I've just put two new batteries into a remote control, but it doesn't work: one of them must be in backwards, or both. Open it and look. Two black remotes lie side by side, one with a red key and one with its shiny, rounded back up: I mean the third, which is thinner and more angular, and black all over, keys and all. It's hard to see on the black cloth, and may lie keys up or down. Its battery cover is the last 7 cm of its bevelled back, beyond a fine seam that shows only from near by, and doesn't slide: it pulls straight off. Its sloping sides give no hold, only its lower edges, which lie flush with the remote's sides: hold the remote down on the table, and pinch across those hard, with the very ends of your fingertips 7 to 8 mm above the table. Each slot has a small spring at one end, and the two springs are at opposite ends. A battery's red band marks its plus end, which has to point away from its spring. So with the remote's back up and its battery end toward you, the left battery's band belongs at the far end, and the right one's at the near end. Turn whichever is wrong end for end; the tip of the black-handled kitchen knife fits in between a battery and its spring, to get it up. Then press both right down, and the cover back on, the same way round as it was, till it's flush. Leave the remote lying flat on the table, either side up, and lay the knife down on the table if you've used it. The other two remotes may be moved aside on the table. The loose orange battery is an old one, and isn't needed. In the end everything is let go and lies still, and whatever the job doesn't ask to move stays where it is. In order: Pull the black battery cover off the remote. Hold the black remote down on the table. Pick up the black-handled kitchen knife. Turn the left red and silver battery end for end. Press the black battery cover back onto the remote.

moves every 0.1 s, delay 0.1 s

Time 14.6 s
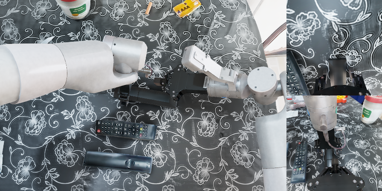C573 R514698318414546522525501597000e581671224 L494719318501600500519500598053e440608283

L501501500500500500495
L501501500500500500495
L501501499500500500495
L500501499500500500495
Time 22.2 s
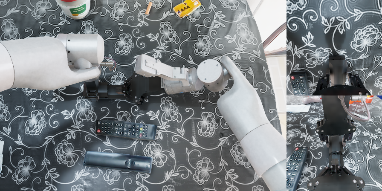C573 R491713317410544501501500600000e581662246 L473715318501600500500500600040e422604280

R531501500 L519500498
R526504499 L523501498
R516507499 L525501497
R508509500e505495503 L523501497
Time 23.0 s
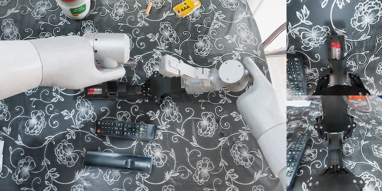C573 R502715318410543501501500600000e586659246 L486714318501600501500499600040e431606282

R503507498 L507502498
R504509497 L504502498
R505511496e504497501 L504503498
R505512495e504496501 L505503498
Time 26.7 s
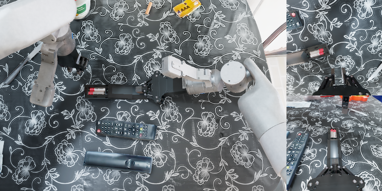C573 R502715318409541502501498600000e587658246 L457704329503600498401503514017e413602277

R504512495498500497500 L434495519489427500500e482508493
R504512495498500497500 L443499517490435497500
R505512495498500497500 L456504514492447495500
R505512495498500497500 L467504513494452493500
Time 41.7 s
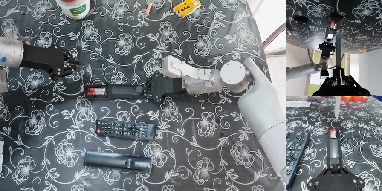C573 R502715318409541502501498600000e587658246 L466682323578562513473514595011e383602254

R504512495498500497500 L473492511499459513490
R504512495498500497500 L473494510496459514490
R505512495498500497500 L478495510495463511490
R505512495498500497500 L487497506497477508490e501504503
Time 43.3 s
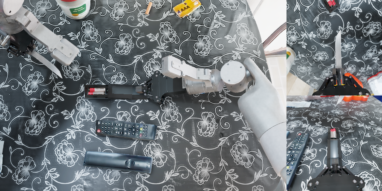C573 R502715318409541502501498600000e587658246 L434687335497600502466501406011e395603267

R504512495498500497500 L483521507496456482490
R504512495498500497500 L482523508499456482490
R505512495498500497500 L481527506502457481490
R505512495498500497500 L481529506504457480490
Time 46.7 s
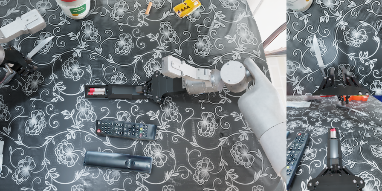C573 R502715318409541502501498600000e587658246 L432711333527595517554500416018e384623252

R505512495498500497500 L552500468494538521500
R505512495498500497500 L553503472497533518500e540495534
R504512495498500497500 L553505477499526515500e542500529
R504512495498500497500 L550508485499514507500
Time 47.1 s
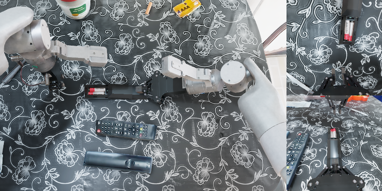C573 R502715318409541502501498600000e587658246 L452712322503600501508500400015e398619267

R505512495498500497500 L543509493500505502500
R505512495498500497500 L529505500
R504512495498500497500 L524503498
R504512495498500497500 L512500500
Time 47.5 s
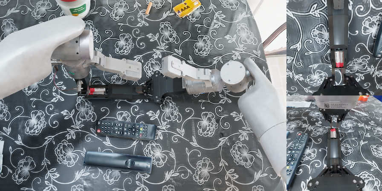C573 R502715318409541502501498600000e587658246 L469714319499600500500500400015e409621274

R505512495498500497500 L504500500
R505512495498500497500
R504512495498500497500
R504512495498500497500
R505512495498500497500
R505512495498500497500
R504512495498500497500
R504512495498500497500 L499503500
R505512495498500497500 L499505500
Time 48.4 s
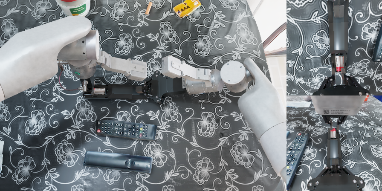C573 R502715318409541502501498600000e587658246 L470715319499600500500500400015e411622275

R505512495498500497500 L499506499
R504512495498500497500 L499506499
R504512495498500497500 L500507499
R505512495498500497500 L500505499
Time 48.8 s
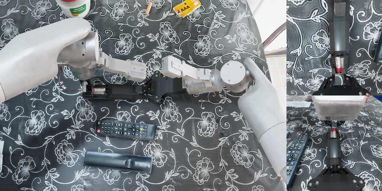C573 R502715318409541502501498600000e587658246 L469716319499600500500500400015e411623275

R505512495498500497500 L501504499
R504512495498500497500 L501504500
R504512495498500497500 L501503499
R505512495498500497500 L500502499
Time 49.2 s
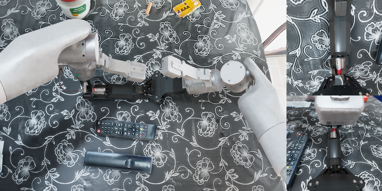C573 R502715318409541502501498600000e587658246 L469718319499600500501500400015e411624274

R505512495498500497500 L500502499
R504512495498500497500 L500502499
R504512495498500497500 L500502499
R505512495498500497500 L500502499
R505512495498500497500
R504512495498500497500
R504512495498500497500
R505512495498500497500 L500502499
R505512495498500497500 L500502499500500500492
R504512495498500497500 L500502499500500500492
R504512495498500497500
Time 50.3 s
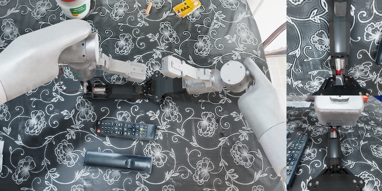C573 R502715318409541502501498600000e587658246 L470718319499600500501500400011e411624274

R505512495498500497500
R505512495498500497500
R504512495498500497500
R504512495498500497500 L500499500
R505512495498500497500 L500498500
R505512495498500497500 L500495500
R504512495498500497500 L500493500
R504512495498500497500 L500490500
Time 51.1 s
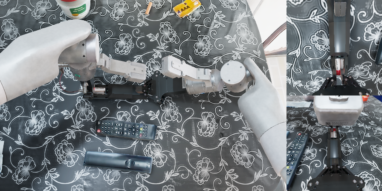C573 R502715318409541502501498600000e587658246 L470717319499600500500500400009e411623275

R505512495498500497500 L500488500
R505512495498500497500 L500492500
R504512495498500497500 L499496500
R504512495498500497500 L499498499
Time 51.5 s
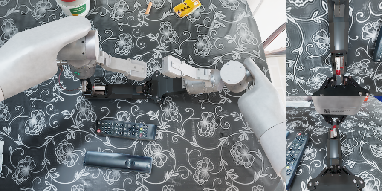C573 R502715318409541502501498600000e587658246 L470714319499600500500500400009e411622275

R505512495498500497500
R505512495498500497500
R504512495498500497500
R504512495498500497500
R505512495498500497500
R505512495498500497500
R504512495498500497500 L500497500500505500500
R504512495498500497500 L499495500500510500500
R505512495498500497500 L496496500500521500500
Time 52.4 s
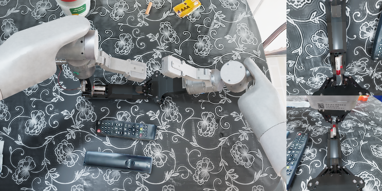C573 R502715318409541502501498600000e587658246 L470713319500600500496500400009e410620275

R505512495498500497500 L495497500500530500500
R504512495498500497500 L493498499501536501500
R504512495498500497500 L493499499501541501500
R505512495498500497500 L494499499500543501500
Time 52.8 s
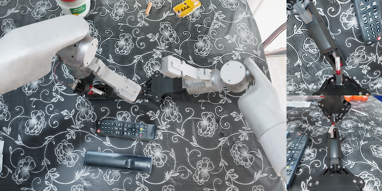C573 R502715318409541502501498600000e587658246 L468712318500600501451501413009e409615275

R505512495498500497500 L494499500501543501500
R504512495498500497500 L495500500502542502500
R504512495498500497500 L497500499502542502500e504486502
R505512495498500497500 L499500499502543501500e503487502
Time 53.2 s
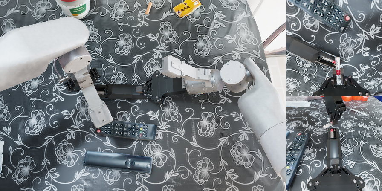C573 R502715318409541502501498600000e587658246 L466712318499600503409500459009e409611276

R505512495498500497500 L500499500503544500500
R504512495498500497500 L500500499503543500500
R504512495498500497500 L500500498503542500500
R505512495498500497500 L501501498502542499500
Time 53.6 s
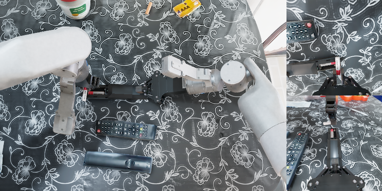C573 R502715318409541502501498600000e587658246 L467711319503600508405500530009e409607276

R505512495498500497500 L502501498502542499500e492508496
R504512495498500497500 L505502498501541499500e496507498
R504512495498500497500 L510504495500542498500
R505512495498500497500 L514504497500542499500
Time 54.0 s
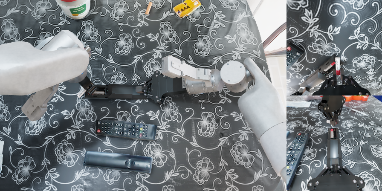C573 R502715318409541502501498600000e587658246 L468712319509599509433500574009e408607275

R505512495498500497500 L518504498500543500500e528479511
R504512495498500497500 L519503500500537501500e532481511
R504512495498500497500 L516503501500529502500
R505512495498500497500 L513503502500521501500
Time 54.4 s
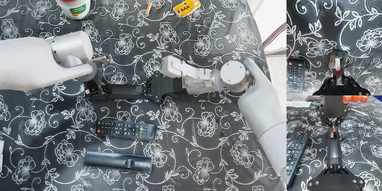C573 R502715318409541502501498600000e587658246 L476713318514599502482500598009e416602278

R505512495498500497500 L510502502500515501500
R504512495498500497500 L504501502500507501500
R504512495498500497500 Le500503500
R505512495498500497500 Le497504500
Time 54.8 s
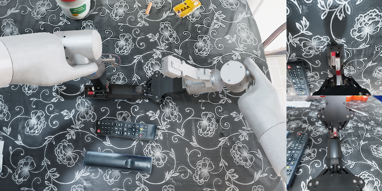C573 R502715318409541502501498600000e587658246 L479713319513599500500500600009e422601280

R505512495498500497500
R504512495498500497500 L499501499
R504512495498500497500
R504512495498500497500
R505512495498500497500
R505512495498500497500
R504512495498500497500
R504512495498500497500
R505512495498500497500 L501503501
R505512495498500497500 L501505501
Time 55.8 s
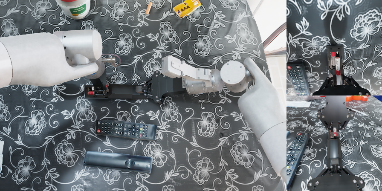C573 R502715318409541502501498600000e587658246 L479714319513599500500500600009e422602280

R504512495498500497500 L501507500
R504512495498500497500 L501507499
R505512495498500497500 L498505499e495507499
R505512495498500497500 L496503500e492506498
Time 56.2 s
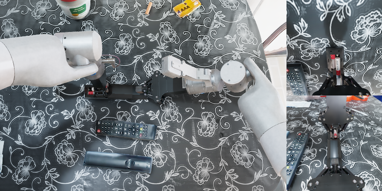C573 R502715318409541502501498600000e587658246 L479716319513599500500500600009e422603280

R504512495498500497500 L495502500
R504512495498500498500 L495502500500500501500
R504512495498500498500 L496503499500500505500
R504512495498501497500 L499503499501500508500
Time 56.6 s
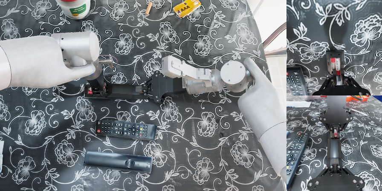C573 R502715318409541502501498600000e587658246 L477717320511599500499500600009e421605280

R504512495498501497500 L501503499501501508500
R505512495498500497500 L501503499500501507500
R505512495498500497500 L500501499500501505507
R505512495498500498500 L500500500500501502507
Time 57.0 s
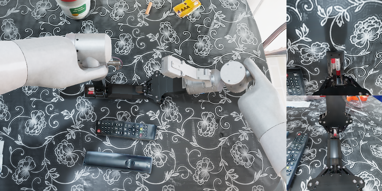C573 R502715318409541502502498600000e587658246 L477718319502600500500500600010e426605281

R504512495498500498500 L500500500500500500505e497504500
R504512495498500497500 Le497504500
R505512495498500497500 L501497498
R505512495498500497500 L500493498
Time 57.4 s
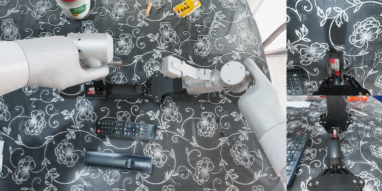C573 R502715318409541502501498600000e587658246 L477718319501600500500500600015e426605281

R504512495498500497500 L497494498500501500485
R504512495498500497500 L494498496500501500485
R505512495498500497500 L495500497500501500493
R505512495498500497500 L498502500
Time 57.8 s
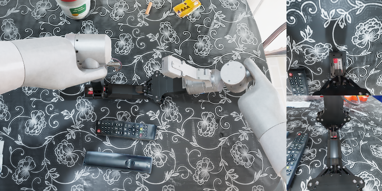C573 R502715318409541502501498600000e587658246 L475716318501600499500501600000e425604281

R504512495498500497500 L500504501
R504512495498500497500 L500505501
R505512495498500497500 L500506500
R505512495498500497500 L500505501
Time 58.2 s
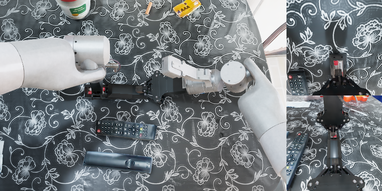C573 R502715318409541502501498600000e587658246 L475718318501600500500500600000e424605281

R504512495498500497500 L501505500
R504512495498500497500 L501505500
R505512495498500497500 L501504500
R505512495498500497500 L501504500
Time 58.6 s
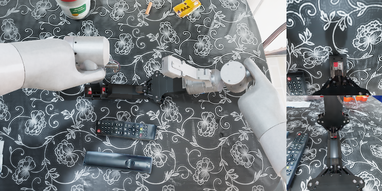C573 R502715318409541502501498600000e587658246 L475719318501600499500501600000e425605281

R504512495498500497500 L501504500
R504512495498500497500 L501503500
R505512495498500497500 L501503500
R505512495498500497500 L501504500
R504512495498500497500 L501504500
R504512495498500497500 L501503500
R504512495498500497500 L501496500
R505512495498500497500 L501488500
R504512495498500497500 L512482499500500500540
R504512495498500497500 L522479500501500500540
R504512495498500497500 L531487499501501500540
R504512495498500497500 L531495500501501500526
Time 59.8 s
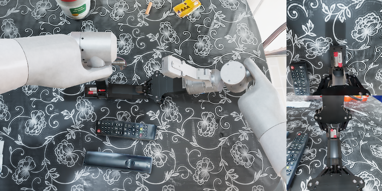C573 R502715318409541502501498600000e587658246 L480713318500600500500500600034e427603281

R505512495498500497500 L524501499500500500513
R505512495498500497500 L518503498500500500505
R504512495498500497500 L509502499
R504512495498500497500 L504500500
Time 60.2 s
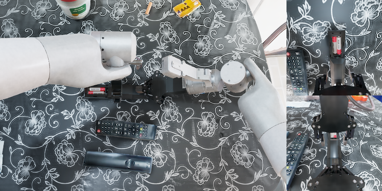C573 R502715318409541502501498600000e587658246 L489713318500600500501500600053e434604283

R504512495498500497500
R504512495498500497500
R504512495498500497500
R504512495498500497500
R504512494498500497500
R504512495498500497500
R504512495498500497500
R505512495498500497500
R505512495498500497500 L500505500
R504512494498500497500 L500508500500501499500
R504512495498500497500 L500509500
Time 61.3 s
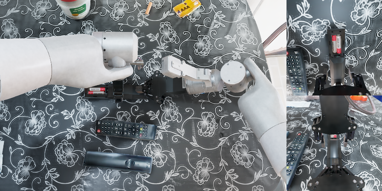C573 R502715318409541502501498600000e587658246 L489713318500600500501500600053e434605283

R504512495498500498500 L499506500
R504512495498500498500 L499506500
R505512495498500497500 L500506500
R504512495498500497500 L500507500
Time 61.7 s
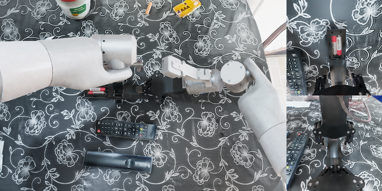C573 R502715318409541502501498600000e587658246 L489716318501600500501500600053e434607283

R504512495498500497500 L500507500
R504512495498500497500 L500505500500501501495
R504512495498500497500 L500502500500501501495
R504512495498500497500 L501500500500500500494
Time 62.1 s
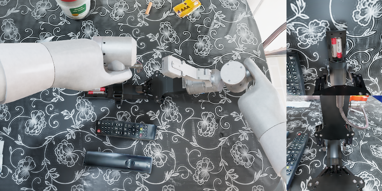C573 R502715318409541502501498600000e587658246 L489718318500600500502500600049e435608283

R504512495498500497500 L500500500500500500494
R504512495498500497500 L500500500500500500494
R505512495498500497500 L500500500500500500494
R504512495498500497500 L500500500500500500494
